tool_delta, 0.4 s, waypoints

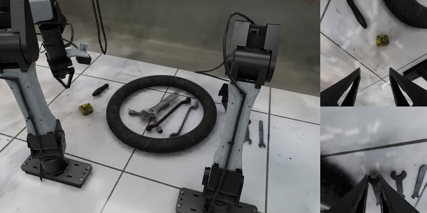R 256 617 680, 0 100 1, 89 0 -45, 24. L -329 505 717, 0 100 -1, 48 0 -88, 64. Camera 641, 0 66 75, 100 0 0

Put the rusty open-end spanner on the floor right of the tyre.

R492506507500497500476 L500501500500500500499
